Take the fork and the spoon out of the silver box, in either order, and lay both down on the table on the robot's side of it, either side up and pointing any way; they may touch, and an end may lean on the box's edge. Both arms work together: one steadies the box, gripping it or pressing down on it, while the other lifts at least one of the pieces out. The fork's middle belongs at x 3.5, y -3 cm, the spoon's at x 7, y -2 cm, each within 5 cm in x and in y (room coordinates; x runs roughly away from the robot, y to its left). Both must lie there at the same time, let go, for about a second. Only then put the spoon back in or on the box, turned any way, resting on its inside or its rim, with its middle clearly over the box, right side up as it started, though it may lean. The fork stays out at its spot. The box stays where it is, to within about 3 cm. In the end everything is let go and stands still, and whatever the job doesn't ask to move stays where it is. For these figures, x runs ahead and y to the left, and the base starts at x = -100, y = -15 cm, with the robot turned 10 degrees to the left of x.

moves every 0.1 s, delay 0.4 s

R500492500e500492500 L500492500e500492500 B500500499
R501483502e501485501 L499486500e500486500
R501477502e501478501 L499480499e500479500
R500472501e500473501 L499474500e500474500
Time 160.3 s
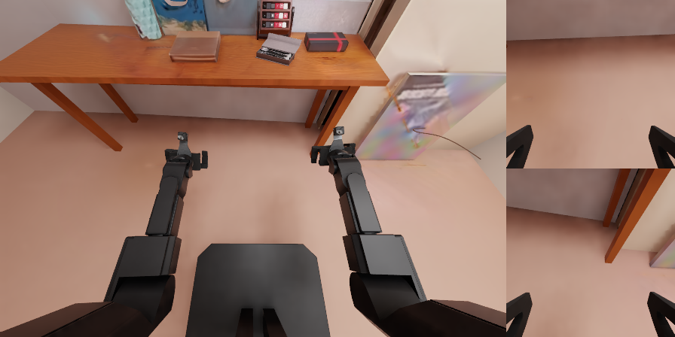C560 R572631352510553584599485498099e577610234 L436638350491557582599513502099e432610233

R501468501e500469501 L499470500e500469500
R501464502e500465501 L499465500e500466500
R500459502e500462501 L499462500e500462500
R499457502e499458501 L499457501e500458500
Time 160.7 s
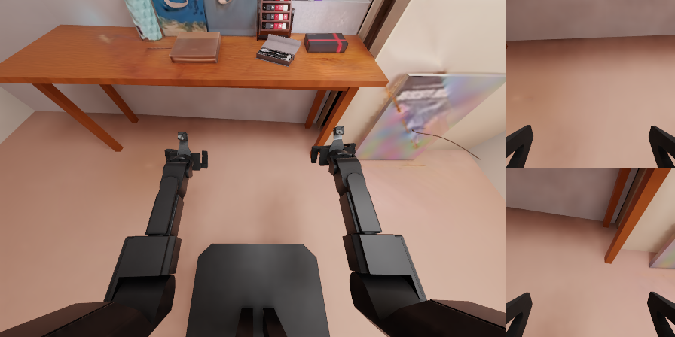C560 R572631352510553584599485498099e577610234 L436638350491557582599513502099e432610233

R499457502e498454501 L499458501e501454500
R499457502e498450501 L498458501e501450500
R500457502e498446500 L498458501e501446500
R502457503e498442500 L498457501e502442500
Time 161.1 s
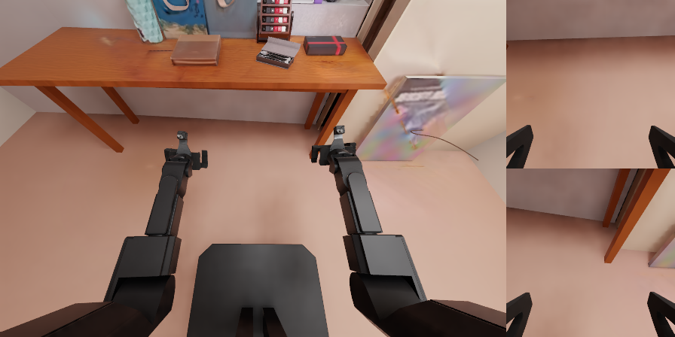C560 R572630351510554584599485498099e577610234 L437636349491558581599512503099e432610233

R502457503e497439499 L498457502e503439500
R501456503e495435499 L498457502e505435499
R500461504e494438499 L498463502e506438499
R501468504e493442499 L498469503e507442499
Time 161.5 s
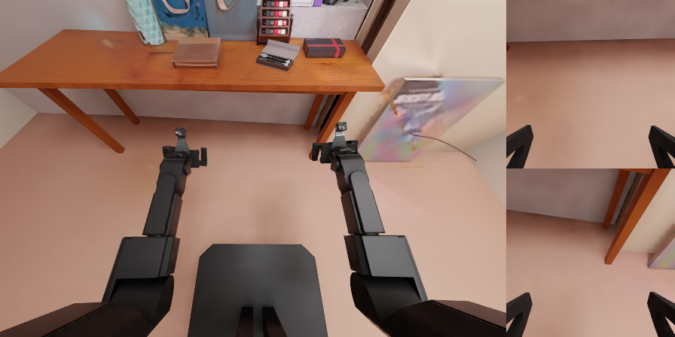C560 R571626351510554584599486498099e577610234 L437633349491558581599512503099e431610233

R501467503e493438499 L498468502e507438499
R502470503e493441499 L497471502e507441499
R501467503e493437499 L498467502e507437499
R502469503e493440499 L497470501e507440499
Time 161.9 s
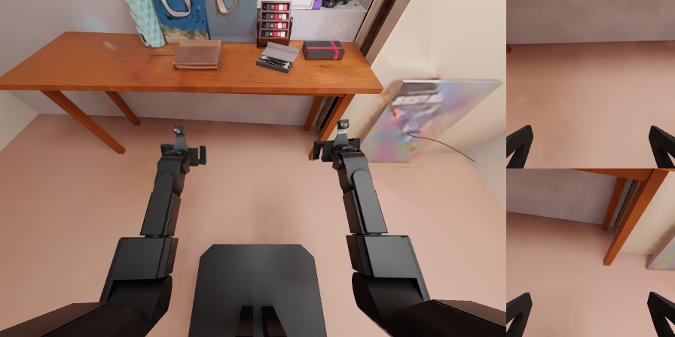C560 R572624351510553584599486498099e578610234 L437630349491557581599512502099e430610233

R501465503e493436499 L498466502e507436499
R501468503e493439499 L497469502e507439499
R501471504e493442499 L498471503e507442499
R501467504e493438499 L497468502e507438499
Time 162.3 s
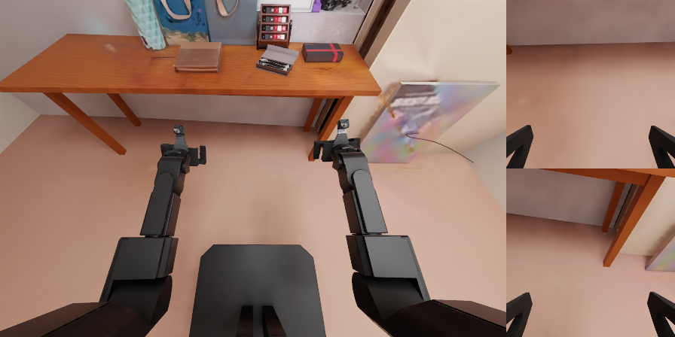C560 R572624351510554584599486498099e578610234 L437630349491558581599512502099e430610233

R502471503e493441499 L497471502e507441499
R501467503e493437499 L497467502e507437499
R502470503e493440499 L497471502e507440499
R501466503e493436499 L497466502e507436499
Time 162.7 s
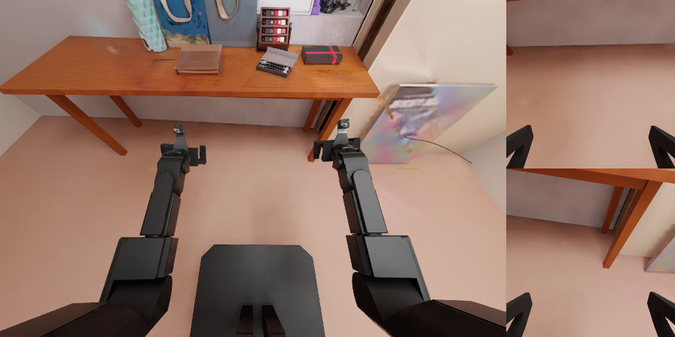C560 R571623351509553584599486498099e578610234 L437630349491557581599512503099e430610233

R502469503e493439499 L497470502e507439499
R501472504e493442499 L498472502e507442499
R502468503e492438499 L497469502e507438499
R502471503e493441499 L497472501e507441499
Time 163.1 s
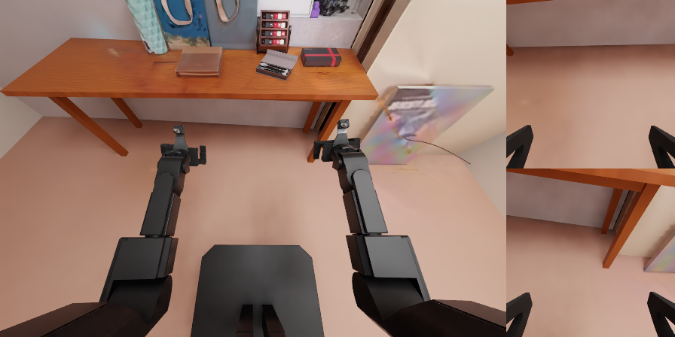C560 R571624351510553584599486498099e578610234 L437630349491558581599512503099e430610233

R502467503e492437499 L497467502e507437499
R502470503e492440499 L497471501e507440499
R502466503e492436499 L497467502e507436499
R501469503e492439499 L497470502e507439499
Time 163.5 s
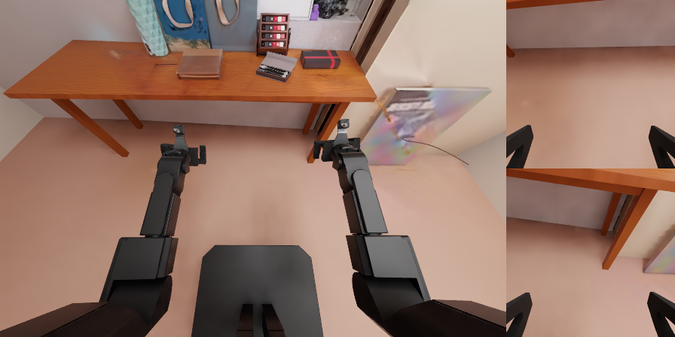C560 R571623351510553584599486498099e578610234 L437630349491557582599512503099e430610233

R501472503e492442499 L498472502e507442499
R502468503e493438499 L498469502e507438499
R502471503e492441499 L497472501e507441499
R502467503e492437499 L498467502e507437499
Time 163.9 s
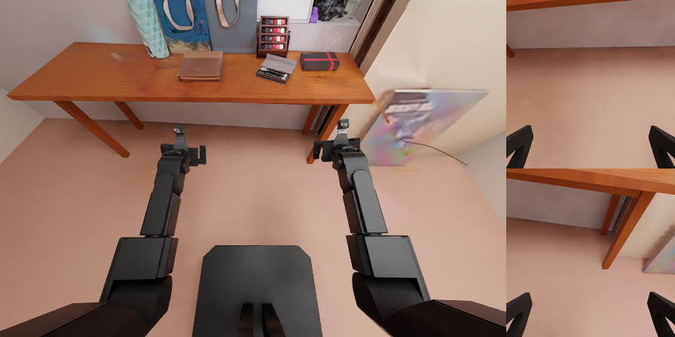C560 R571624351510554584599486498099e578610234 L437630349491558581599512503099e430610233

R502470503e493440499 L497471501e507440499
R502466503e492436499 L498467502e507436499
R502469503e492439498 L497470502e507439499
R502471504e492442499 L497472502e507442499
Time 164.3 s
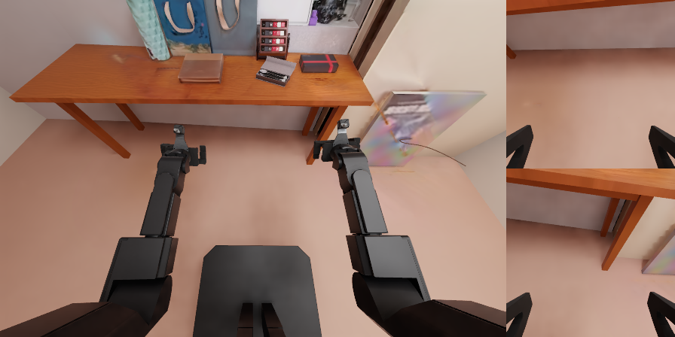C560 R571623351509553584599486498099e578610234 L437630349491557581599512503099e430610233

R501468503e492438499 L497468502e507438499
R502471503e493441499 L497472501e507441499
R502467503e493437499 L497468502e507437499
R502470503e493440499 L497471501e507440499
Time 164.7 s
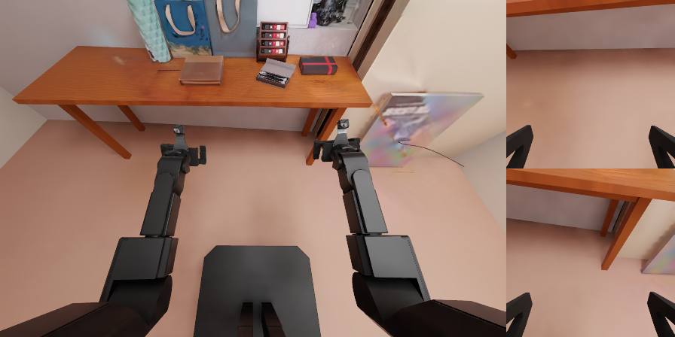C560 R571623351509553584599486498099e578610234 L437630349491557581599512502099e430610233

R502466503e492436499 L497467502e507436499
R502469503e492439499 L497470502e507439499
R502472504e492442499 L497472502e507442499
R502468503e492438498 L497469502e507438499
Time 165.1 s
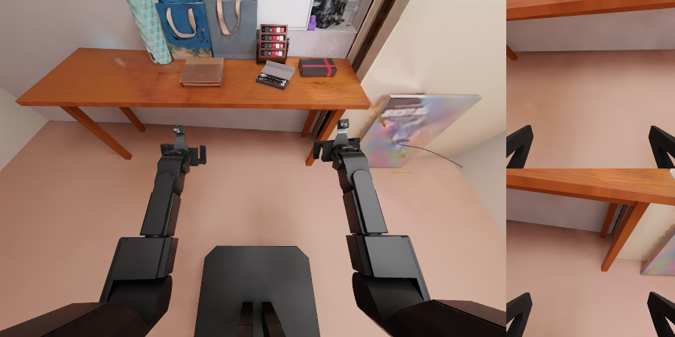C560 R571623351509553584599486498099e578610234 L437630349491557581599512502099e430610233

R502471503e492441499 L497471501e507441499
R502470503e492440499 L497470502e507440499
R501473503e492443499 L497474501e507443499
R502476503e492446499 L497477502e507446499
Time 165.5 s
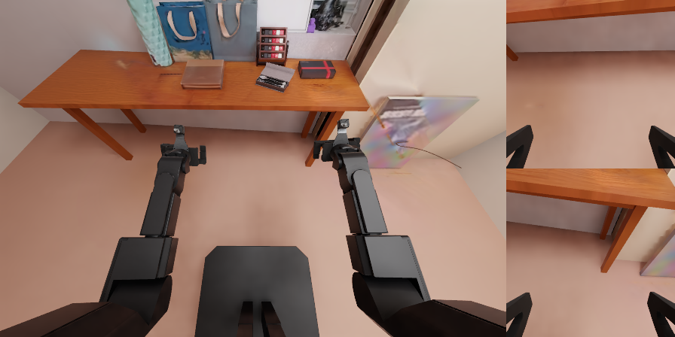C560 R571623351509553584599486498099e578610234 L437630349491557581599512502099e430610233

R502480502e493449499 L497480501e507449499
R502482502e493452499 L497483500e507452499
R502482501e493455499 L498483500e507455499
R503483501e494457499 L498484500e507458499
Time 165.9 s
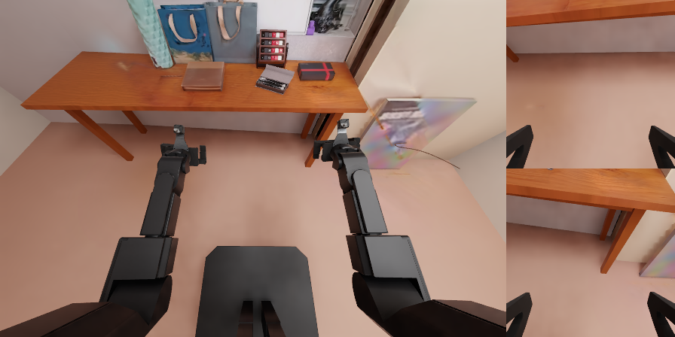C560 R571623351509553585599486498099e578610234 L437630349491557582599512502099e430610233

R502483501e495460499 L498484500e507461499
R501483500e495463499 L500483500e507464499
R500482500e495466499 L502483500e506466500
R499483500e495469499 L503483500e505469500
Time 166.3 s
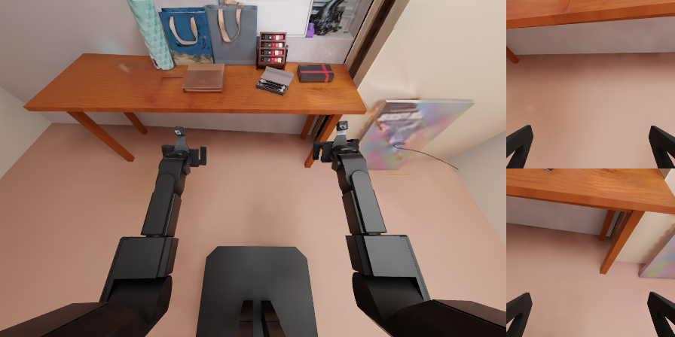C560 R572626351510552585599485498099e578610234 L436633349491557582599513502099e430610233

R498484500e495472499 L502484500e504472500
R498484500e496475499 L501484500e503475500
R499484500e497477499 L500484500e502477500
R500484500e499480499 L498483500e501480500
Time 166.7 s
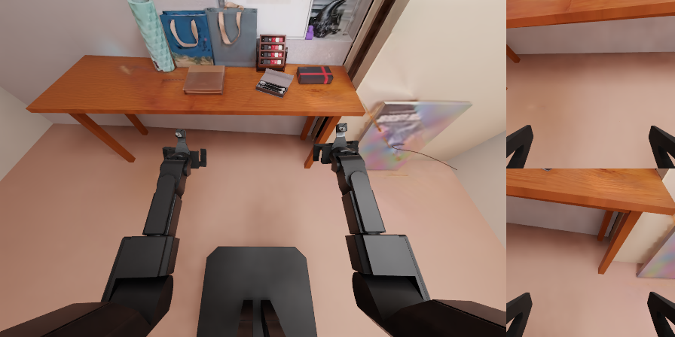C560 R573628352510552585599484498099e578610234 L436635349491557582599513502099e431610233

R500485500e499483499 L500484500e501483500
R499487500e499486499 L500487500e501486500
R499490500e499489500 L501490500e501489500
R499493500 L500493500
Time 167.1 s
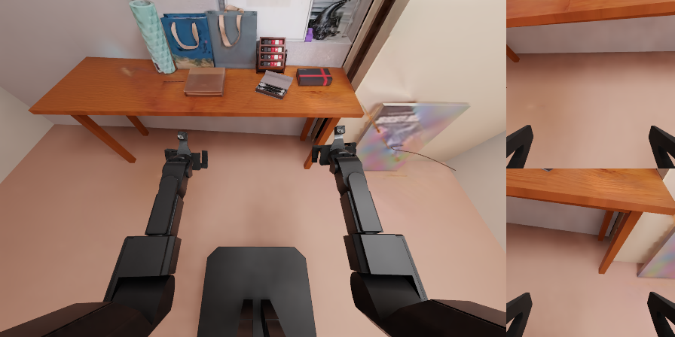C560 R573631352510553584599485498099e577610234 L436638349491558581599512502099e431610233

R499495501 L501495501
R499496501 L501496501
R499496501 L501496501
R499496501 L501496501
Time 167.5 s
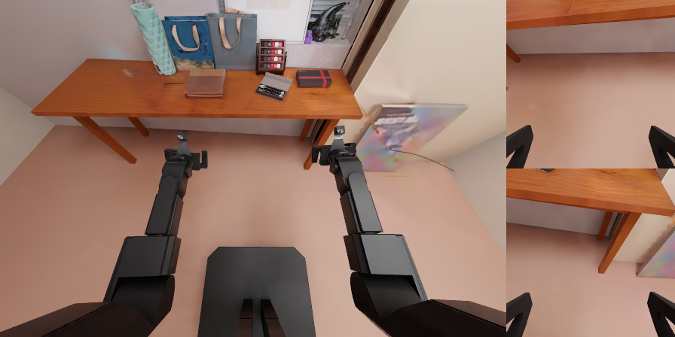C560 R573631351510553584599485498099e577610234 L436638349491558581599513502099e431610233

R499496501 L501496501
R499497501 L501496501
R499497501 L500497501
hold
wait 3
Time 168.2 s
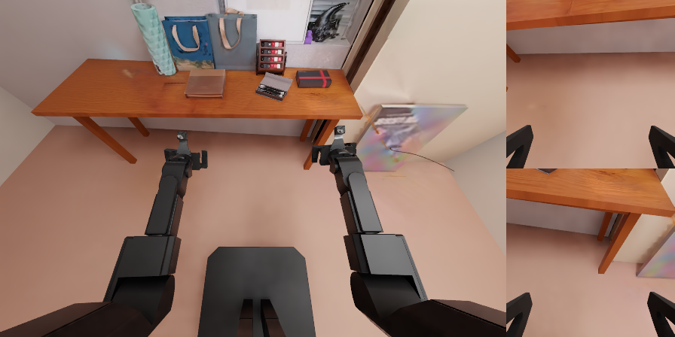C560 R573631352510553584599485498099e577610234 L436637349491558581599513502099e431610233

B505500500
B510499500
B515499500
B519498500
B520498500
B520497500
B520497500
B520497500
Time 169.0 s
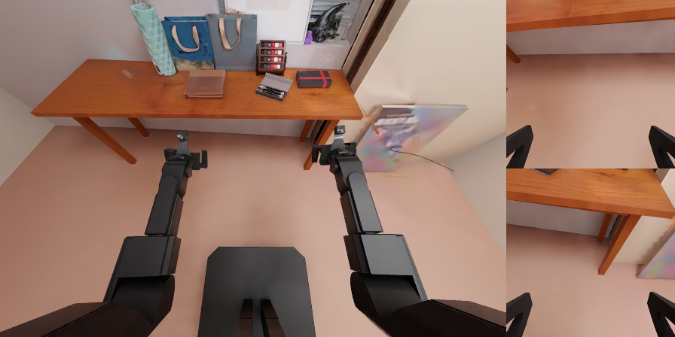C560 R573630352510553584599485498099e577610234 L436637349491557581599513502099e431610233

B520497500
B521498500
B521498500
B521498500
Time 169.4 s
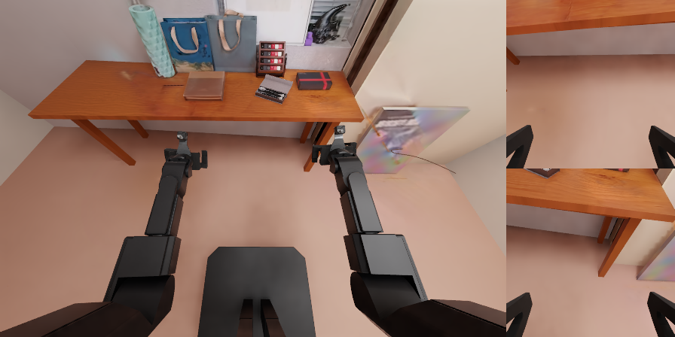C560 R573630352510553584599485498099e577610234 L436637349491557581599513502099e431610233

B521498500
B520497500
B520497500
B520497500
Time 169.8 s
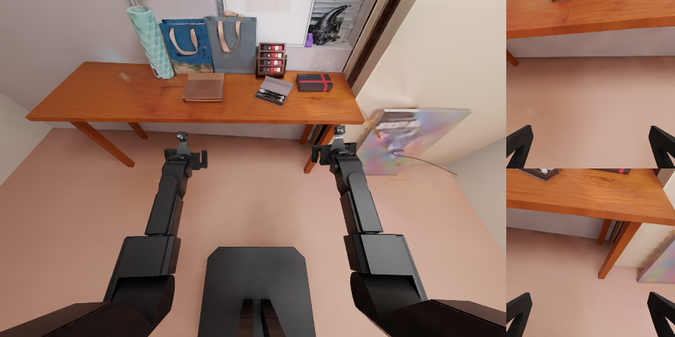C560 R573630352510553584599485498099e577610234 L436637349491557581599513502099e431610233

B520497500
B520497500
B520497500
B520498500
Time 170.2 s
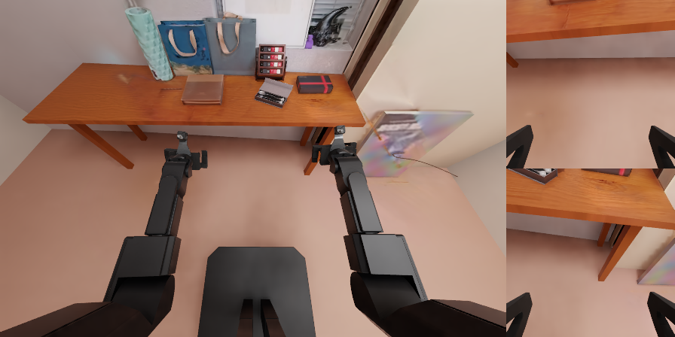C560 R573630352510553584599485498099e577610234 L436637349491557581599513502099e431610233

B521498500
B521498500
B521497500
B521497500
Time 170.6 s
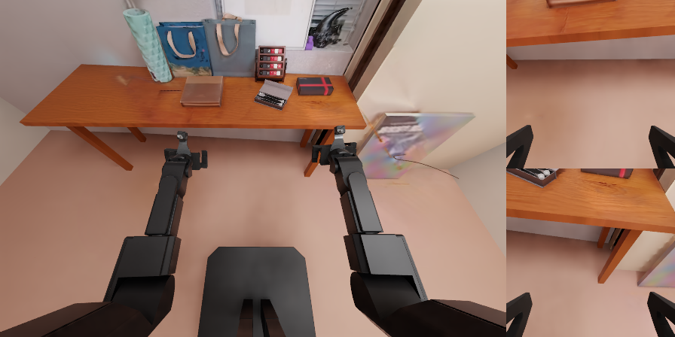C560 R573630352510553584599485498099e577610234 L436637349491557581599513502099e431610233

B520497500
B520497500
B520498500
B520498500
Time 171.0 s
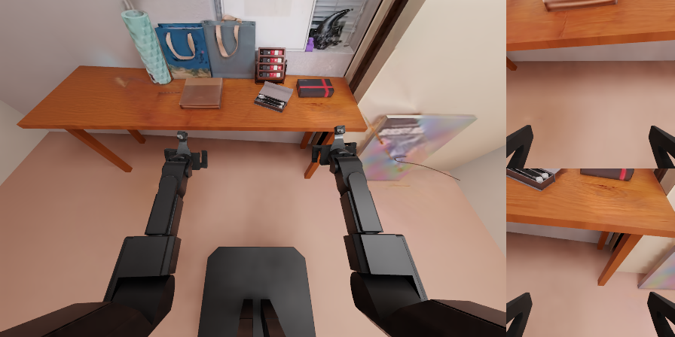C560 R573630352510553584599485498099e577610234 L436637349491557581599513502099e431610233

B520498500
B520497500
B520497500
B521497500
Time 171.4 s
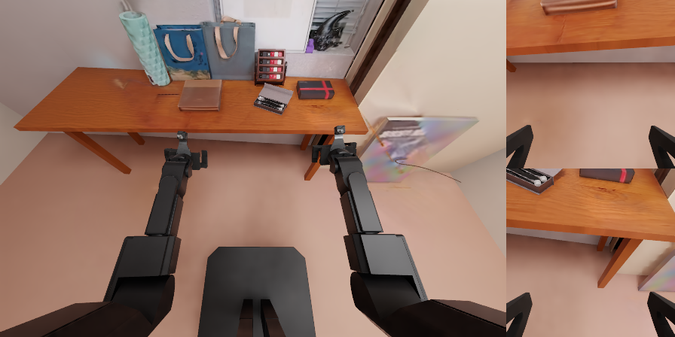C560 R573630352510553584599485498099e577610234 L436637349491557581599513502099e431610233

B521497500
B521497500
B521497500
B520498500
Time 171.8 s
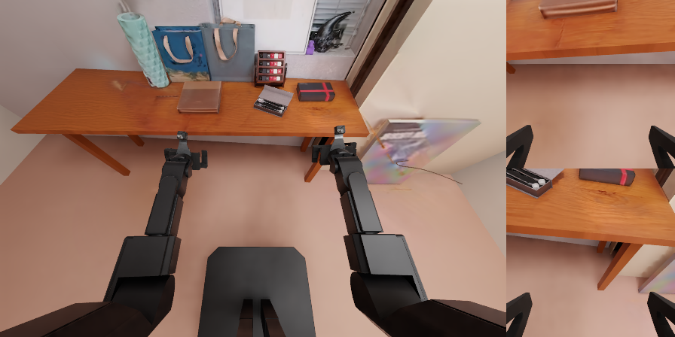C560 R573630352510553584599485498099e577610234 L436637349491557581599513502099e431610233

B520498500
B520498500
B520497500
B520497500
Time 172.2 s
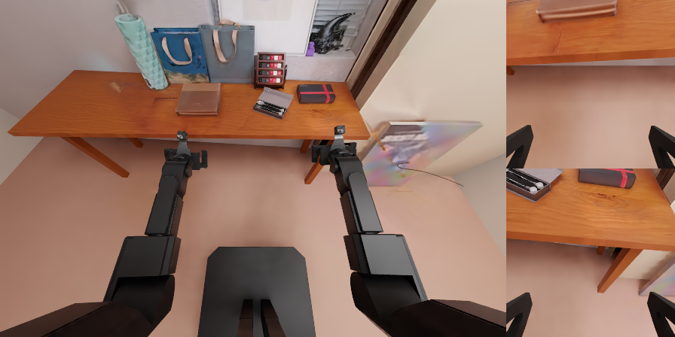C560 R573630352510553584599485498099e577610234 L436637349491557581599513502099e431610233

B520497500
B521497500
B521498500
B521498500
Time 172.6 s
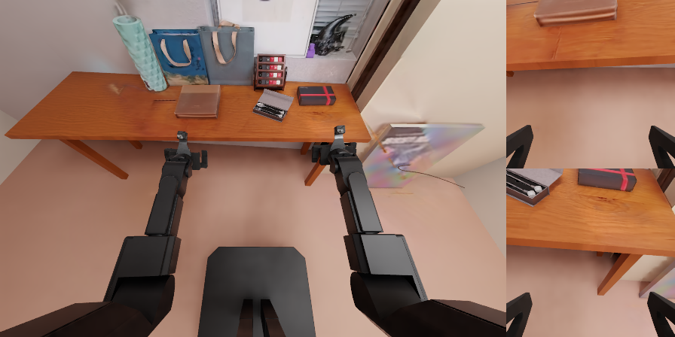C560 R573630352510553584599485498099e577610234 L436637349491557581599513502099e431610233

B521498500
B520497500
B520497500
B520497500
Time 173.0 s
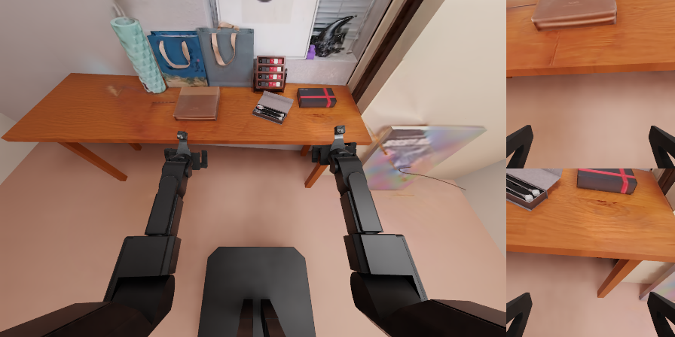C560 R573630352510553584599485498099e577610234 L436637349491557581599513502099e431610233

B520497500
B520497500
B520497500
B520498500
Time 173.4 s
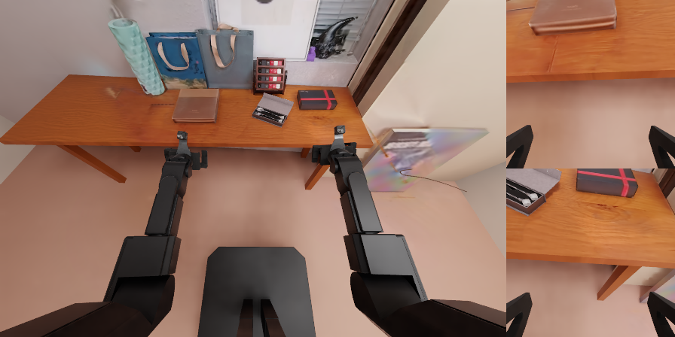C560 R573630352510553584599485498099e577610234 L436637349491557581599513502099e431610233

B521498500
B521498500
B521497500
B521497500
